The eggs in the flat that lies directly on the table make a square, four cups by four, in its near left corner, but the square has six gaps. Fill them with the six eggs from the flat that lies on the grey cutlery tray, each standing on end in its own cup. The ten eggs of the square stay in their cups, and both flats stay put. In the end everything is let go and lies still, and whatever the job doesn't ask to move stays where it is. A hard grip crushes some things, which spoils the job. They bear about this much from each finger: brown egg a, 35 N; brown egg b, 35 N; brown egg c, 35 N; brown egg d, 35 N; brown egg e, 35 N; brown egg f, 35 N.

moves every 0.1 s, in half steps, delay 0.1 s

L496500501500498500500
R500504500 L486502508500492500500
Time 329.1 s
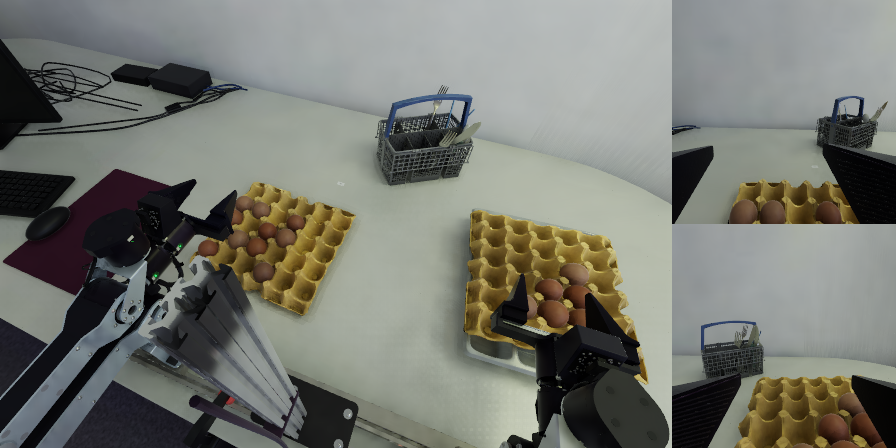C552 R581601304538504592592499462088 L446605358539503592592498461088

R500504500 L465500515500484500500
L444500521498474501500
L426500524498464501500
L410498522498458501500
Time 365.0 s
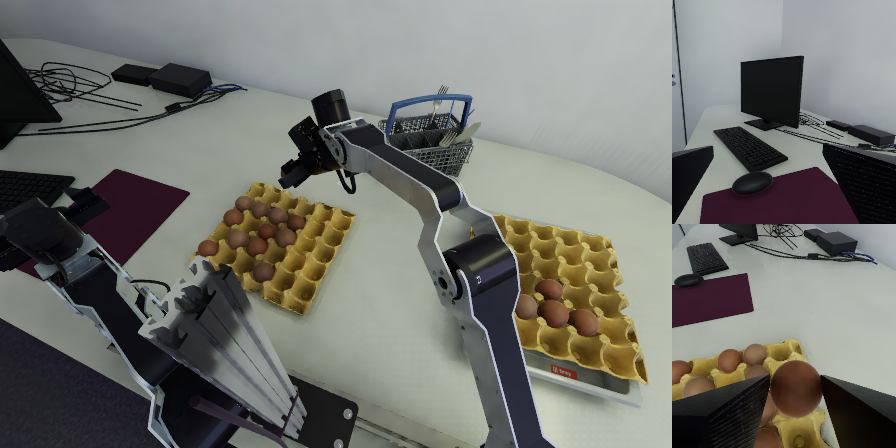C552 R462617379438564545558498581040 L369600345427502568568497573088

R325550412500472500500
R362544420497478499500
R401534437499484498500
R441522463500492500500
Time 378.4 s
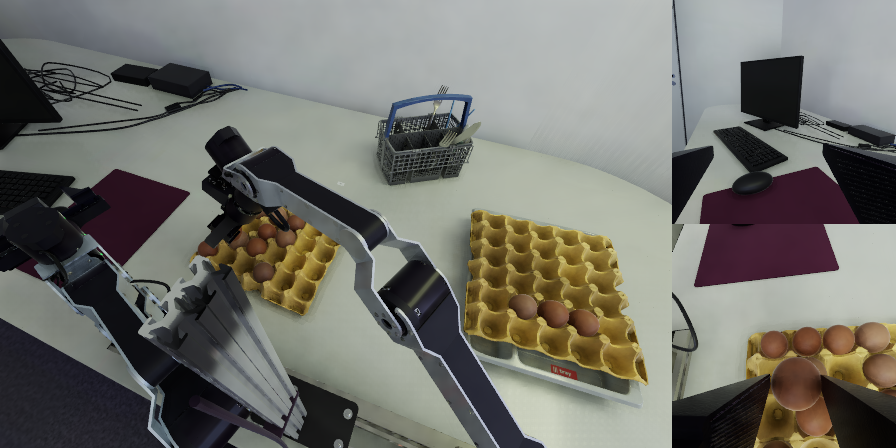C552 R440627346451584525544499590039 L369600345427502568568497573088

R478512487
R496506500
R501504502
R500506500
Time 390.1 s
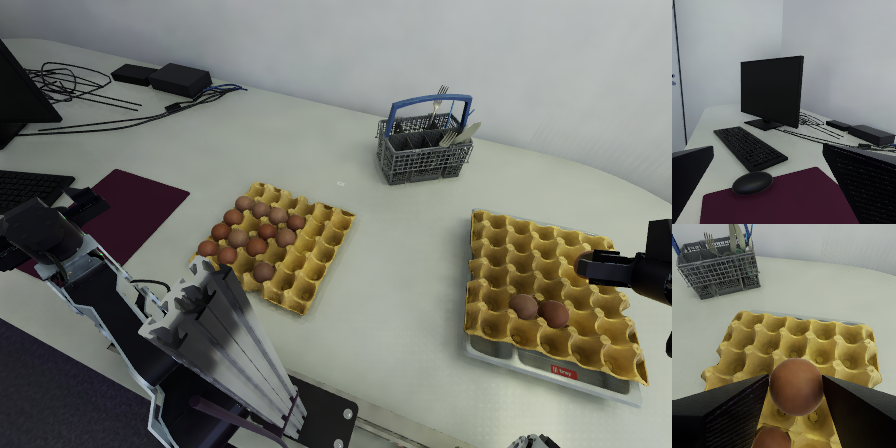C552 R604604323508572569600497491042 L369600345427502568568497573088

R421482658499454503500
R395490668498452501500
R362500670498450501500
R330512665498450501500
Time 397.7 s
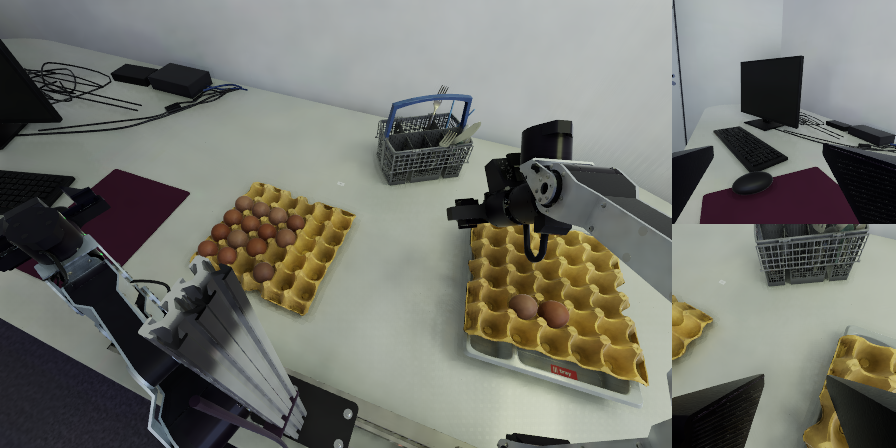C552 R570614340499584554600500502049 L369600345427502568568497573088

R575528371493540498500
R557532384496536500500
R541532401497532499500
R529528418497526499500
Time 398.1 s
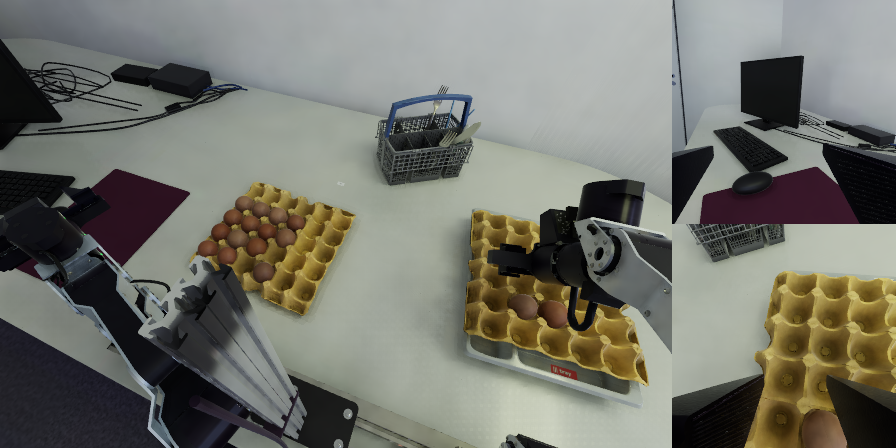C552 R582619318513586549597499477049 L369600345427502568568497573088

R520522439498518501500
R512514463498510501500
R504506483
R500500496
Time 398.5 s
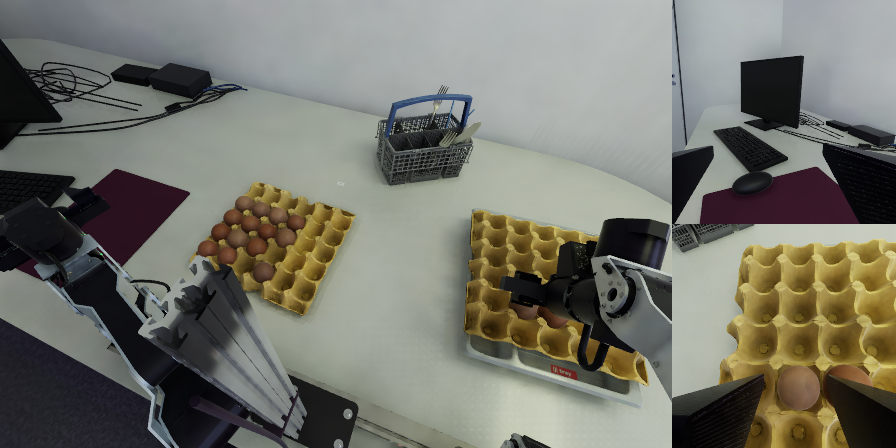C552 R585622310517587546595498469049 L369600345427502568568497573088

hold
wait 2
R502514495502502499500
R505530492500504500500
R504540494
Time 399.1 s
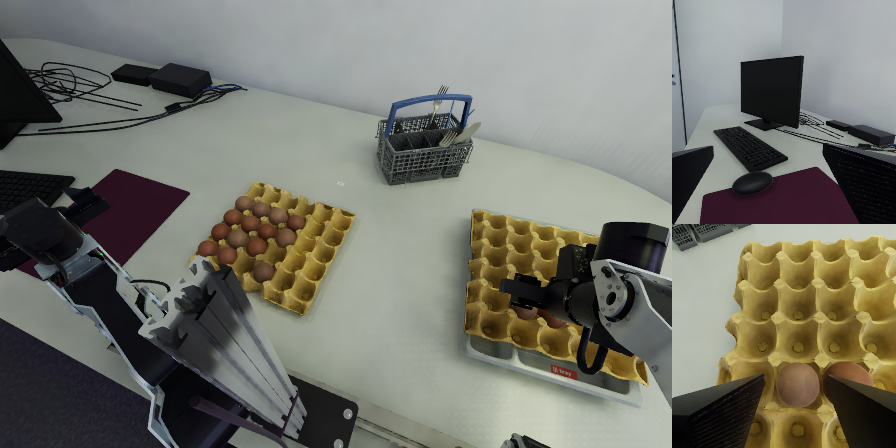C552 R585625309517587546595498468049 L369600345427502568568497573088

R501538497
R502532499
R500526500
R500518500
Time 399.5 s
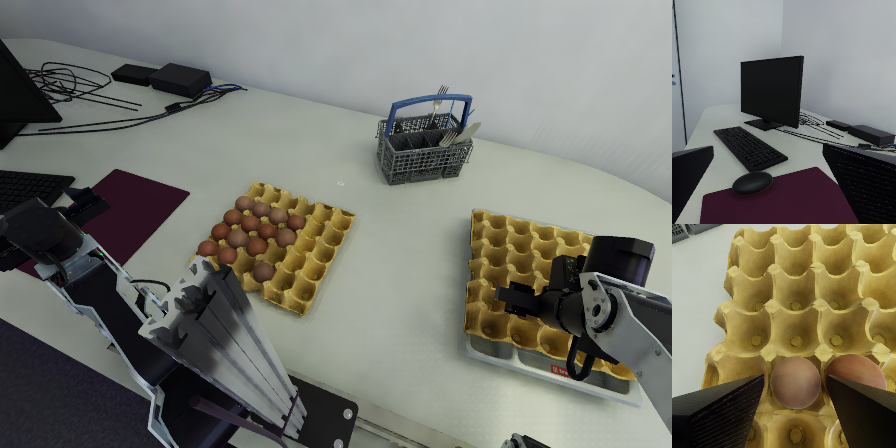C552 R586630309518587547595498468049 L369600345427502568568497573088

R500514500
R500510500500502500495
R499506498500500500495
R499504498500500500490
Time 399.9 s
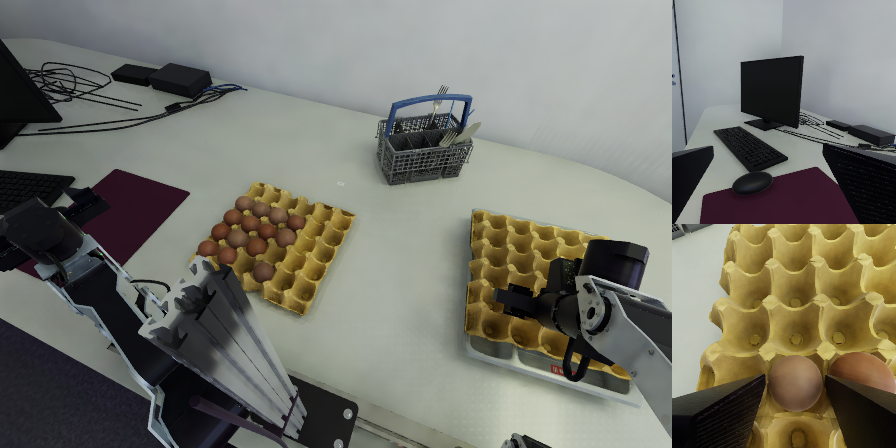C552 R586631309518587546594498467045 L369600345427502568568497573088

R500502500500500500490
R500504500500500500490
R500502500500500500495
R500502500500498500495
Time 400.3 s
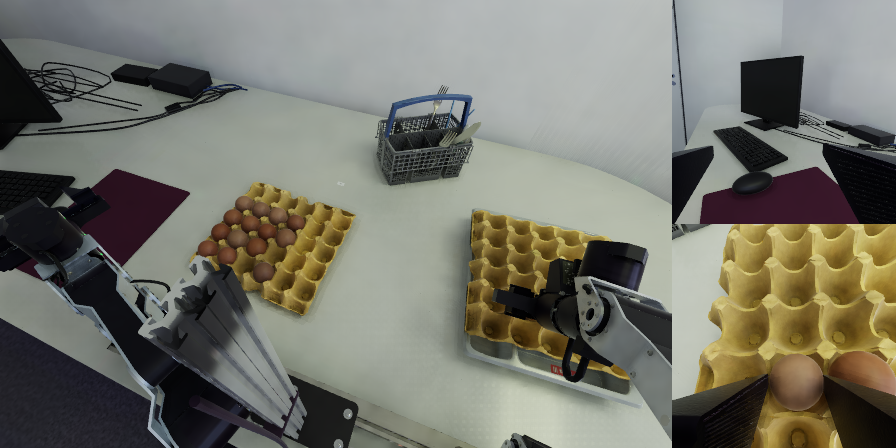C552 R586631309518587547594498467043 L369600345427502568568497573088

R500496500498500501495
R501492502498500501505
R501484504
R502476506
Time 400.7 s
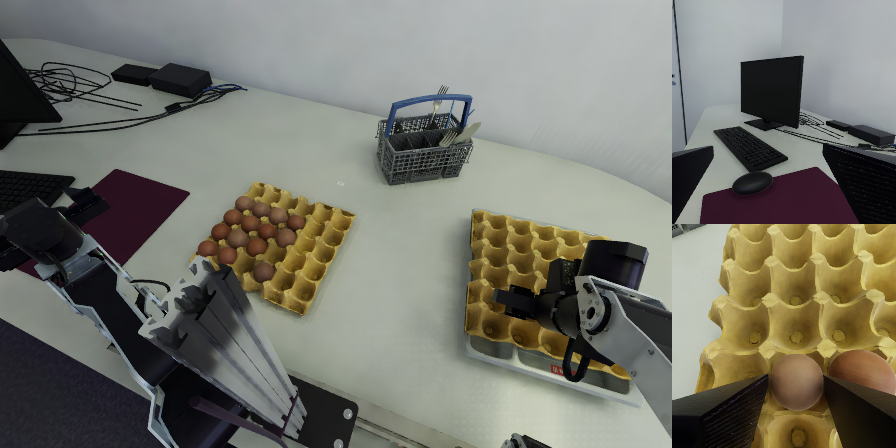C552 R586631309517587545594499467043 L369600345427502568568497573088

R502466506
R502460506
R501450504
R501442504
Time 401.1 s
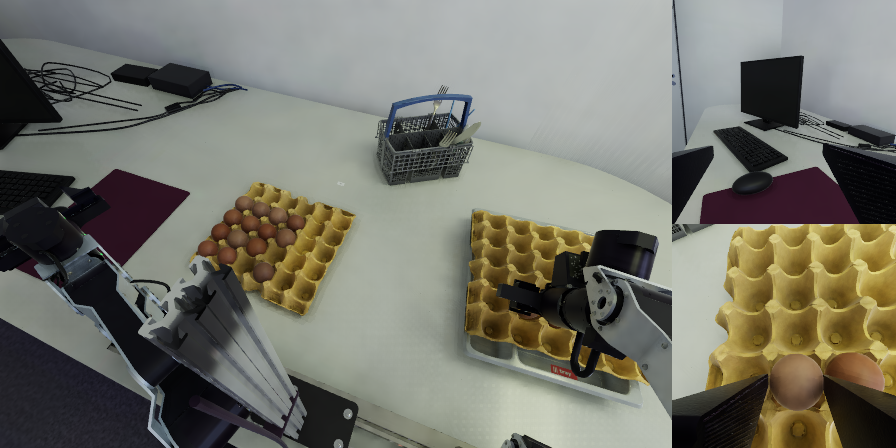C552 R586626309517588544594499467043 L369600345427502568568497573088

R501432504
R504426505
R504446505506500498500
R504472505505500496500
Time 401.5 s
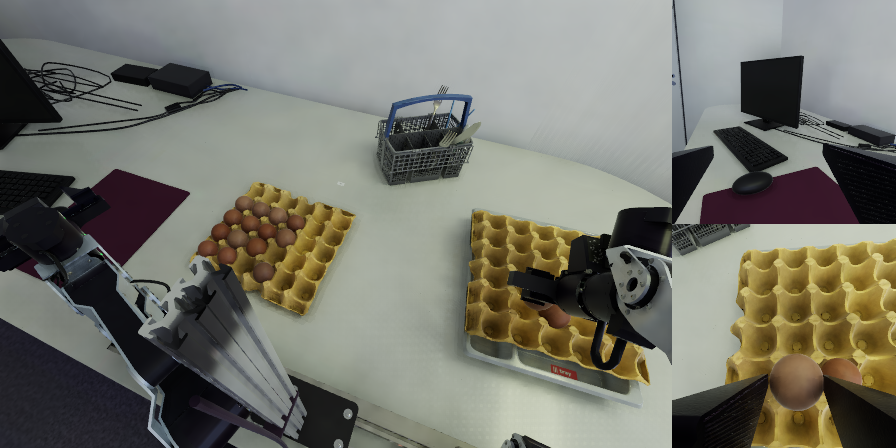C552 R586615309517588545594499466043 L369600345427502568568497573088

R503490501
R500494500
R500496500
R501496502
R501496502
hold
R498496507500498500500
R488490526500490500500
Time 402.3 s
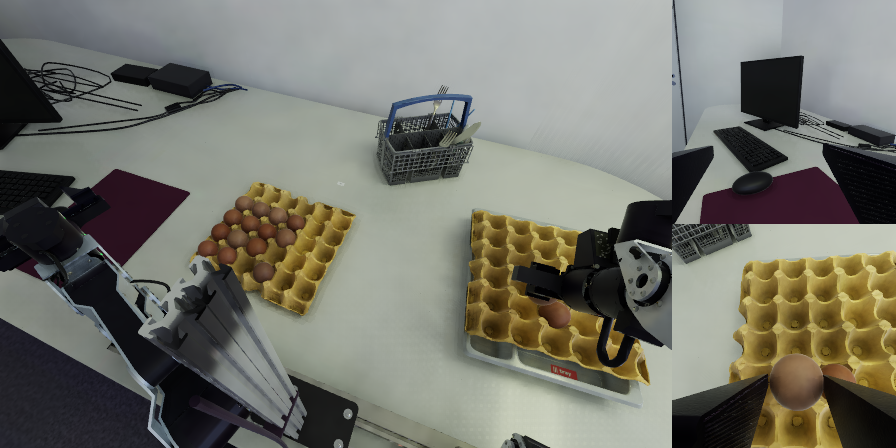C552 R586614309518587546594498466043 L369600345427502568568497573088

R471484552500478500500
R449480579498468501500
R428478602498458501500
R401480621499448503500
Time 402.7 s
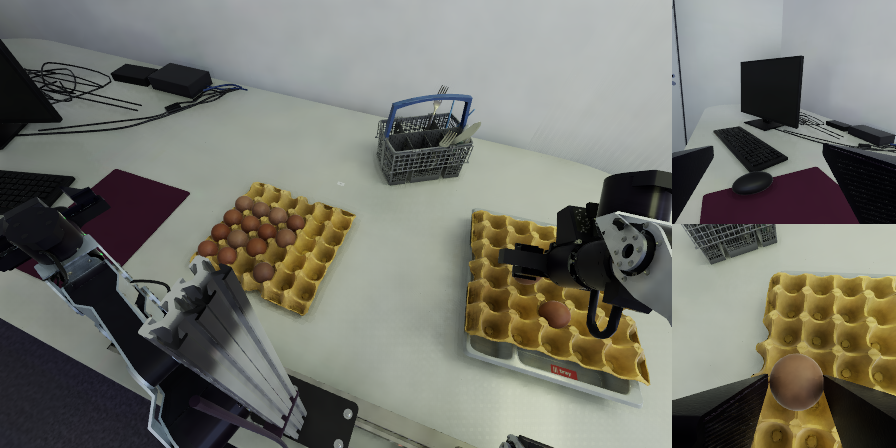C552 R577610322509587548599498485043 L369600345427502568568497573088

R372486630499444503500
R337496633498438501500
R304506626498434501500
R274520608499432503500
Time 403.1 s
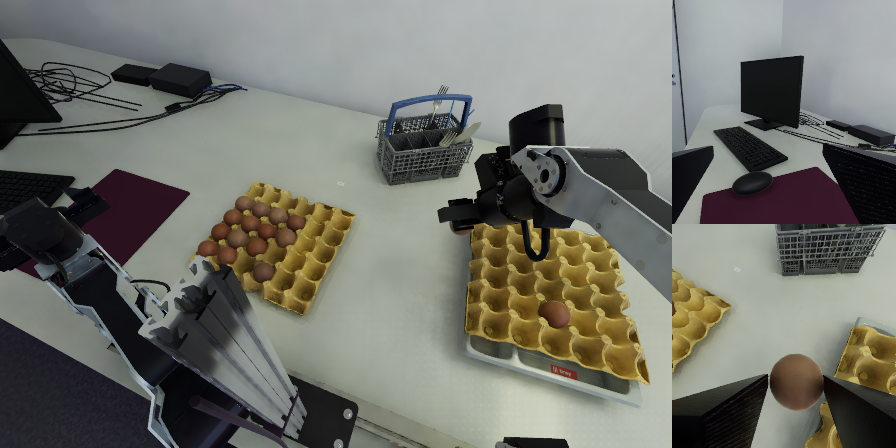C552 R548607346490587548597498525043 L369600345427502568568497573088

R250534580499432503500
R234546548498434501500
R231556513498436501500
R240562479498438501500
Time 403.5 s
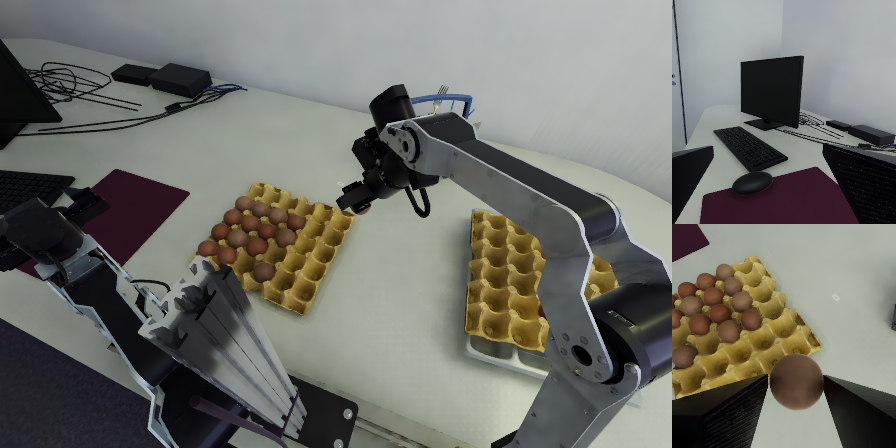C552 R498614356470587539576498565043 L369600345427502568568497573088

R263564456498444501500
R293564440500452500500
R332558436500460500500
R378546444500470500500
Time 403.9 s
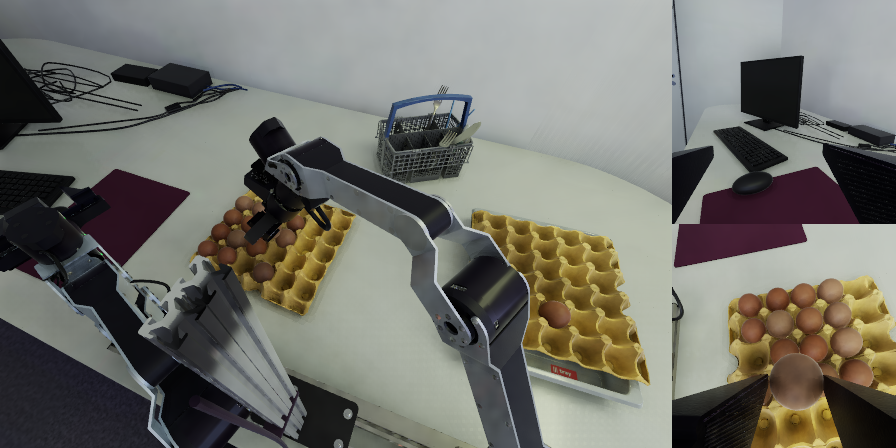C552 R458624345459587526551498586043 L369600345427502568568497573088

R426530464498484501500
R468512489
R492502501
hold
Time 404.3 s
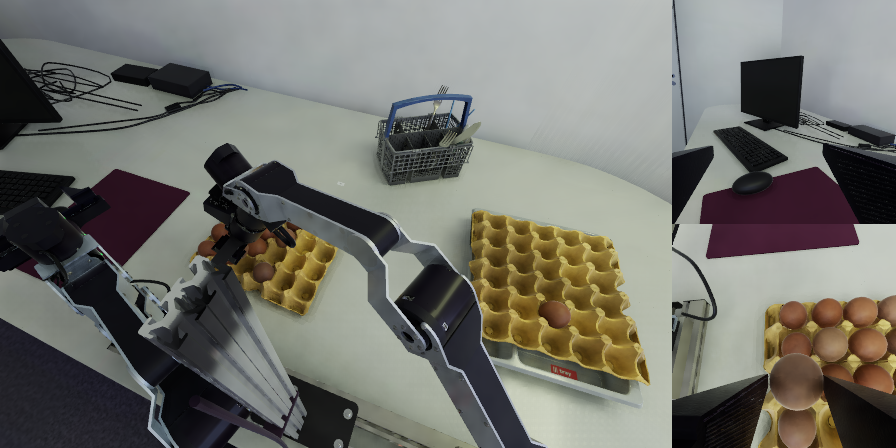C552 R448628340457587523544498590043 L369600345427502568568497573088

hold
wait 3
R502528499500498500500
R506552500500496500500
R508568499
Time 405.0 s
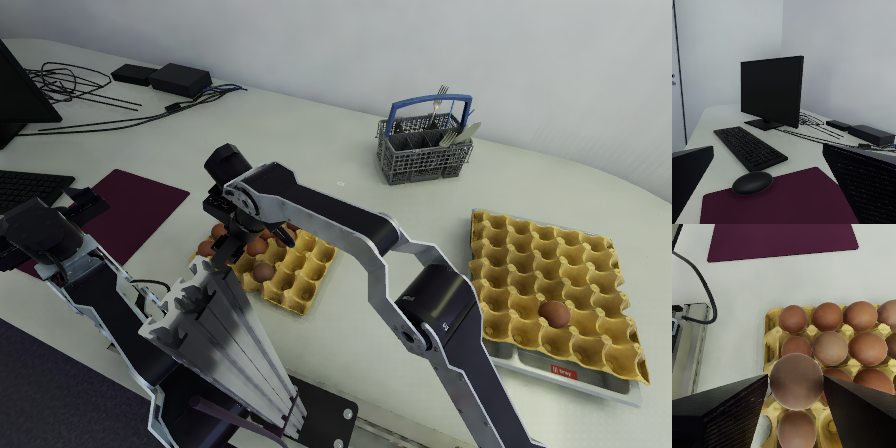C552 R448630340455586523543498590043 L369600345427502568568497573088

R507570497
R503558497
R503546497
R502532499
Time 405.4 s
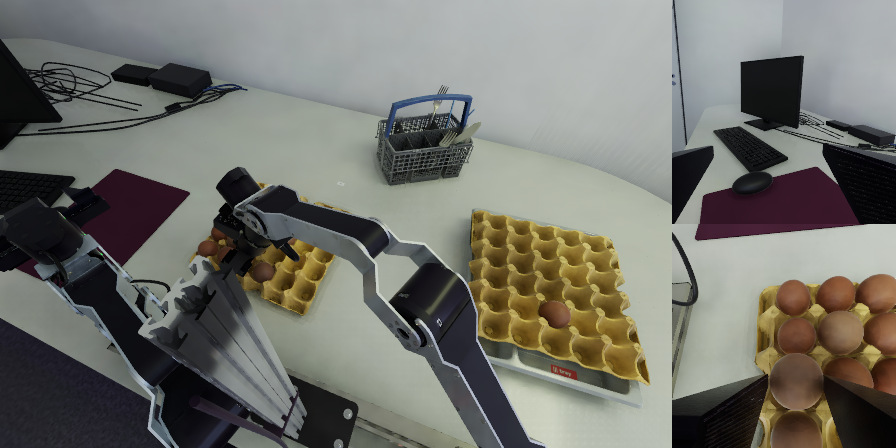C552 R449642340456587522543498590043 L369600345427502568568497573088

R500524500
R501516502
R501512502
R501508502500500500514
